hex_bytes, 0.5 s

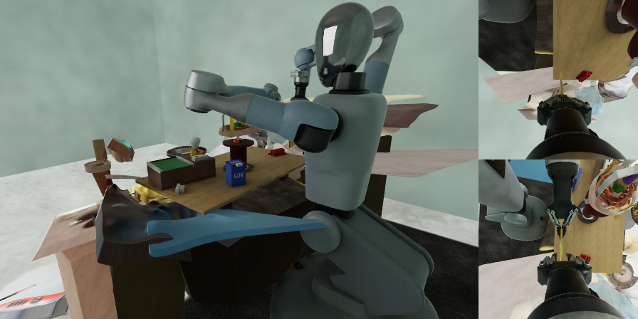R 287 210 1332, -7 100 -5, -79 -3 61, 31. L 254 248 1291, 49 57 66, -79 -3 61, 5. Camera 1052, 0 29 96, 100 1 0

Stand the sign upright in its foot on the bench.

7FE807874800800800B14800800800800800800FFF
